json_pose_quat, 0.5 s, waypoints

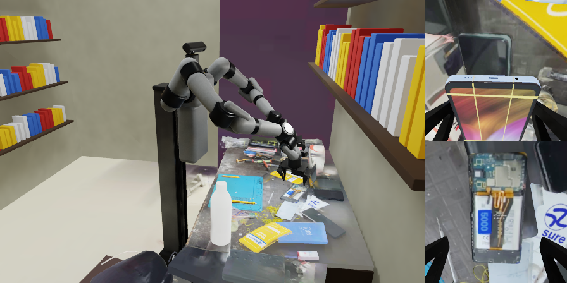R 530 -35 85, 4 25 -97, 98 -21 -1, 89. L 494 275 88, 24 26 -93, -95 -11 -28, 76. Base. Camera 651 -1326 725, -34 87 -34, 93 37 0
{"right": {"position": [0.530, -0.035, 0.085], "rotation": [0.085, -0.773, -0.622, -0.096], "gripper": 0.089}, "left": {"position": [0.494, 0.275, 0.088], "rotation": [0.182, -0.744, 0.643, -0.006], "gripper": 0.076}, "base": [0.000, 0.000, 0.000]}

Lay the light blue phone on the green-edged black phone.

{"right": {"rotation": [0.086, -0.773, -0.622, -0.095], "gripper": 0.090}, "left": {"position": [0.497, 0.273, 0.088], "rotation": [0.182, -0.743, 0.644, -0.008], "gripper": 0.035}, "base": [0.000, 0.000, -0.001]}
